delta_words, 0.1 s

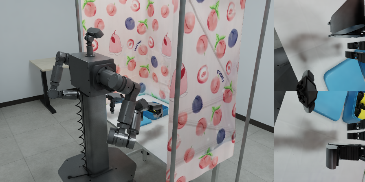R 97 780 1574, -16 98 9, -93 -12 -35, 120, tips -60 -30 151, -100 -166 147, -76 -187 143, -6 -90 63. L -152 822 1800, -7 97 -23, 73 20 65, 123, tips -62 50 146, -91 186 128, -71 215 121, -11 105 32. Camera 874, 0 34 94, 100 0 0

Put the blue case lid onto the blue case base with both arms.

R left 26 down 24 near 20 ccw 1 tipleft 1 open 4t500499500i500500500m500500500r500500500 L right 16 down 1 ccw 2 open 1t501500500i500499500m500500500
